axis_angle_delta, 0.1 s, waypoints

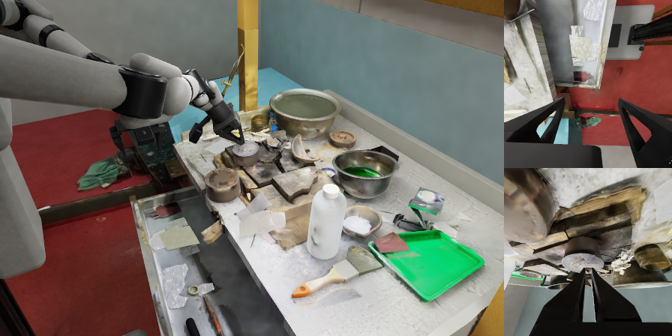R 554 71 305, 49 -17 -85, 35 93 2, 10. L 303 173 289, 0 -1 -100, -100 2 0, 89. Camera 149 -741 839, 39 72 -57, 88 -48 0

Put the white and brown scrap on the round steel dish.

right position: 0.2 0.1 0.2; rotation: -0.17 -0.23 0.96 0.6; gripper: 0.4
